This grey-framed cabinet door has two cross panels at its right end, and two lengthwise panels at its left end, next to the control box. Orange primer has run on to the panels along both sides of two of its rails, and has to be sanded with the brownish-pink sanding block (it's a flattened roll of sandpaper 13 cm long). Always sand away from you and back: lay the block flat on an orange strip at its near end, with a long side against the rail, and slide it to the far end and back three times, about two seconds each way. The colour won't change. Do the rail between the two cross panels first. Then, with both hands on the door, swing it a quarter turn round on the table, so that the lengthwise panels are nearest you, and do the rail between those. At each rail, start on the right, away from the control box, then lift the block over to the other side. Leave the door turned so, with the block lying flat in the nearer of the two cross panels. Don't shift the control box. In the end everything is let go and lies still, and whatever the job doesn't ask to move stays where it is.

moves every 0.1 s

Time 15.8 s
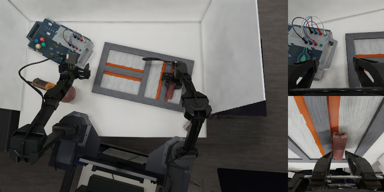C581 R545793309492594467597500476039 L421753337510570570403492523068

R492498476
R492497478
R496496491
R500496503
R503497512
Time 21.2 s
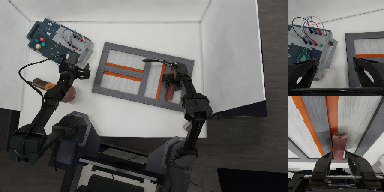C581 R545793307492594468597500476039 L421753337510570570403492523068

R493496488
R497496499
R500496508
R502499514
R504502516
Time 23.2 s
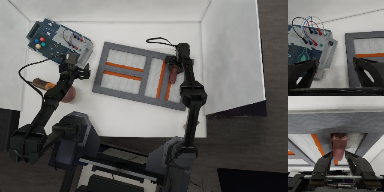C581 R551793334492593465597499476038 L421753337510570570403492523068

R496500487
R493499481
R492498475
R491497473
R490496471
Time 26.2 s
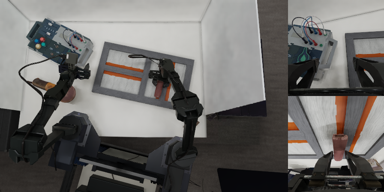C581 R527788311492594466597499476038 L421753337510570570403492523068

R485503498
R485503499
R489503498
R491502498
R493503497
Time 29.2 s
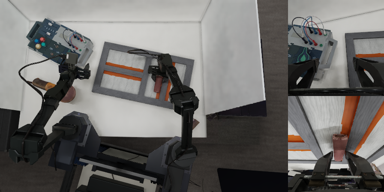C581 R527793321493593464598499479039 L421753337510570570403492523068

R509500527
R510500527
R511499527
R510498526
R509500524
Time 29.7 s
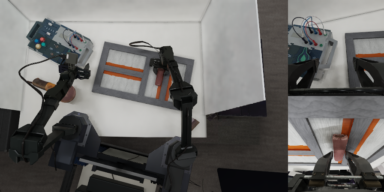C581 R529793331493593465598500479039 L421753337510570570403492523068

R508500522
R507501521
R508501520
R508500520
R504501509
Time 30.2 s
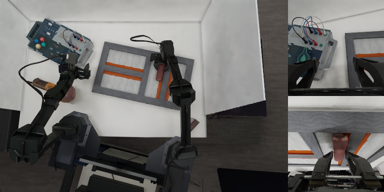C581 R530793338493593464598500479039 L421753337510570570403492523068

R500501498
R496501490
R493500485
R493498479
R492497474
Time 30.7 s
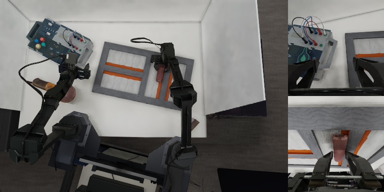C581 R530793335492594467597500478039 L421753337510570570403492523068

R489498471
R488496471
R488495471
R488495471
R488495471
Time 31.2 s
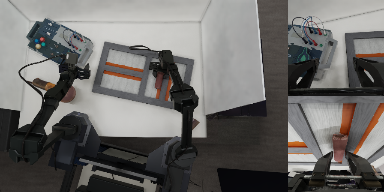C581 R528793325493594466597500478039 L421753337510570570403492523068

R489495472
R490496473
R490496474
R491496475
R491497475
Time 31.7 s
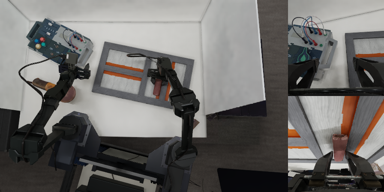C581 R526793315493594466598500478039 L421753337510570570403492523068

R491499476
R492498477
R497497489
R501495500
R505496508
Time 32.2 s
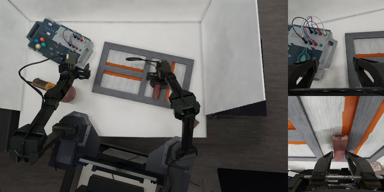C581 R524793310493594466598500478038 L421753337510570570403492523068

R508499513
R509503517
R509503519
R507504521
R506503522
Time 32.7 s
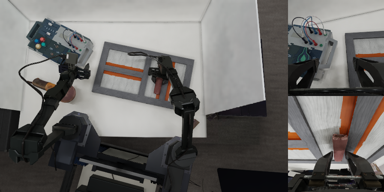C581 R527794317493594465598500478039 L421753337510570570403492523068

R507502524
R508502527
R509500529
R510500529
R511499528
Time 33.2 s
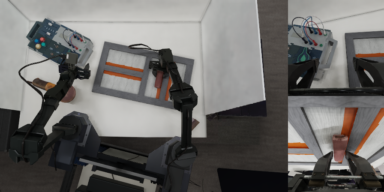C581 R528794328493593465598500479039 L421753337510570570403492523068

R509499524
R507499516
R506499514
R506500514
R505501513
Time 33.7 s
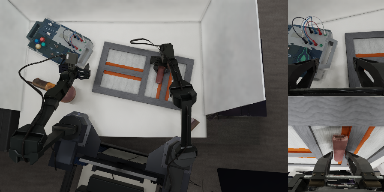C581 R530794334493593464598499479039 L421753337510570570403492523068

R505500511
R505499511
R506499512
R507498512
R507498512
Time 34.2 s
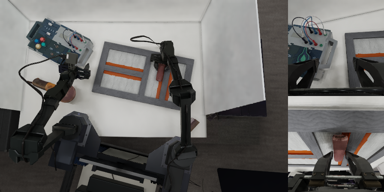C581 R530794338493593464598499479038 L421753337510570570403492523068

R506498509
R504500505
R504501503
R504501502
R500500500500500500490
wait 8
R498500495
R496500491502501500490
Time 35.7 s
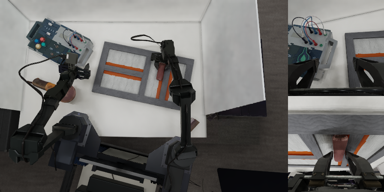C581 R531794339492594466598500478038 L421753337510570570403492523068

R494499485
R492498481
R491498476
R490496474
R488496473
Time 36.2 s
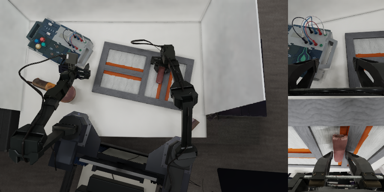C581 R530794333492594468597500477039 L421753337510570570403492523068

R488494473
R488495473
R488495473
R489495473
R489495473
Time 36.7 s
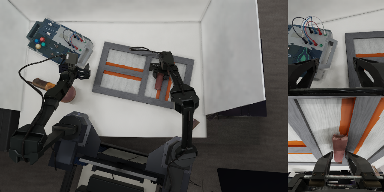C581 R528794323492594467597500477039 L421753337510570570403492523068

R489496473
R489496474
R490495475
R490497475
R490497477
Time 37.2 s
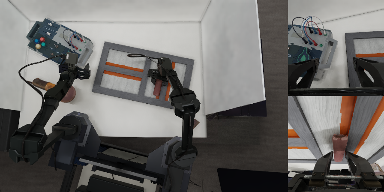C581 R526794314492594467597500477039 L421753337510570570403492523068

R491499478
R496497489
R501495500
R504494508
R507496514
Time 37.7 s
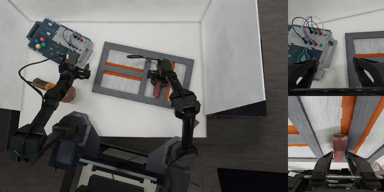C581 R526793314492594467597500477038 L421753337510570570403492523068

R507501517
R507502519
R506502521
R506502521
R506503522
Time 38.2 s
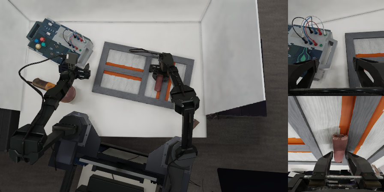C581 R528794323492594467597500477038 L421753337510570570403492523068

R506503522
R507503523
R507502525
R508501526
R509500526
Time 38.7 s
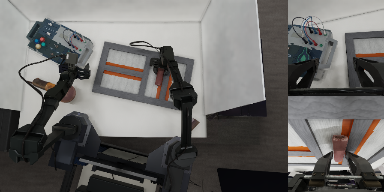C581 R529794332492593465598500478039 L421753337510570570403492523068

R510499525
R510499524
R509498521
R508498520
R503499507
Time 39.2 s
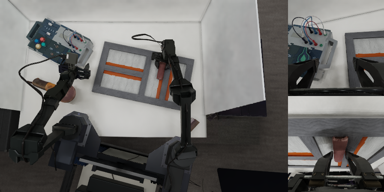C581 R532794340492593465597500478039 L421753337510570570403492523068

R497502495
R493502489
R491500484
R489499477
R489498472
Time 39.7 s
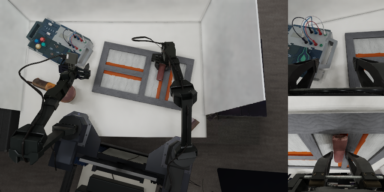C581 R531794337492595469597501477039 L421753337510570570403492523068

R488497470497498499490
R488495470
R487495470
R488495470
R487495470
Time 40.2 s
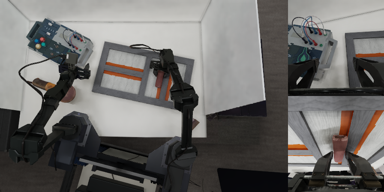C581 R529794327493594467597499477039 L421753337510570570403492523068

R488495471
R488494472
R489493474
R491494481
R492495484
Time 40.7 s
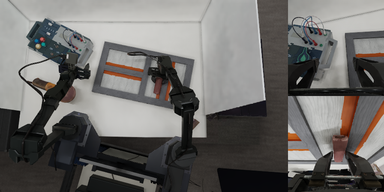C581 R526794317493594466597499478038 L421753337510570570403492523068

R493496485
R493498484
R492499486
R492499486
R492498485
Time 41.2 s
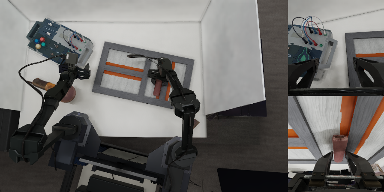C581 R526794315493594467597500477039 L421753337510570570403492523068

R492498484
R491500483
R492500485
R493500489
R494499490
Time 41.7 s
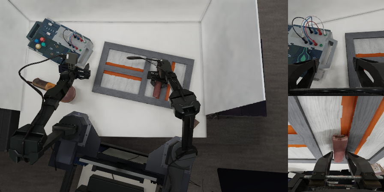C581 R525794313492594468597500477038 L421753337510570570403492523068

R494498490
R500500500500500500490
hold
R500501498
R500500497
R500500497
R500500498
R500500498
R500500498
R500500498
R500500498
R500500498
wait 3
R498499501 L505504502497506504493
R496497504 L510507504494512508493
R489497505 L514508507493515511495
R482498508 L515507509493516511500
R479500510 L515506509493517511500
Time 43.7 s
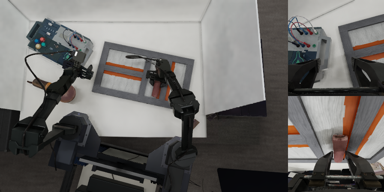C581 R523794313493594467597499476038 L426757338513579560411482543061

R480501509 L514506508493517511500
R488502508 L513507507493517511500
R493501506 L514507507493517510500
R495500505 L514506506493517510500
R496501504 L513506506493518510500
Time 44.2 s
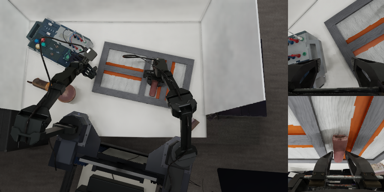C581 R520794314493594467597499477038 L432762339514588546430475567061

R496501504501500500515 L513506505493518509500
R496501504501500500515 L513506505493518509500
R496490504501499500513 L513506505493518508500
R497479502 L513506504493518508500
R507479494506499499500 L512506503493518508500
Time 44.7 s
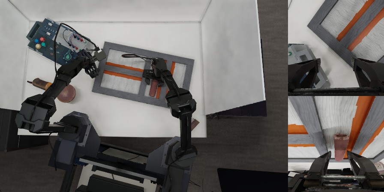C581 R519792314493594467597499477052 L437767340512594531456477587061

R516479489512500498500 L512506503493518508500
R525488481517500497500 L512505503493518508500
R530495475518500496500 L513506503493518507500
R532497474519500496500 L512505502493519507500
R534499474519500495500 L511505502493519507500
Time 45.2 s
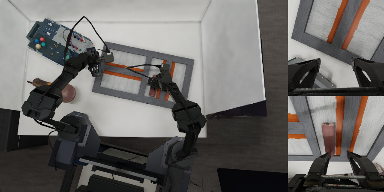C581 R528789305498600491598500478052 L441772340507599516486485598061

R524499482513500497500 L511505501493519506500
R514499491506500499500 L512505501493519505500
R508500495 L511506501492518505500
R506500497 L511507501492518506500
R506500497 L514513502494514504500
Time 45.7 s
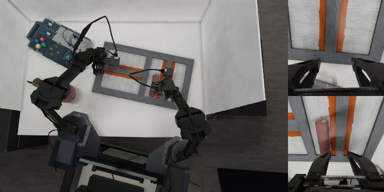C581 R532788302500600499598500478052 L446777339500600501516499599061

R505500497 L515517503497510502500
R504500498 L512512503499505501500
R503500499 L510509504
L509509505
L509509505
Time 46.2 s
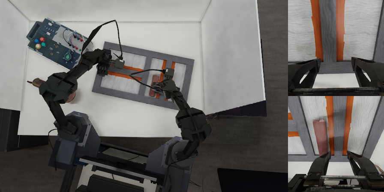C581 R533788302500600499597500477052 L450785338498600498523503597061

L509506504
L507504504
L506502505
L506501505
L506501505
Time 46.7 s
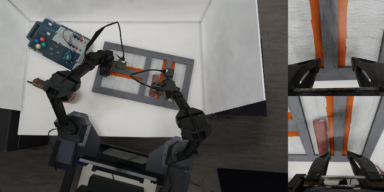C581 R533788302500600499597500478052 L452789339498600498523503597061

L506501505
L505499504
L504496504
L504494504
L503494504
L503494504
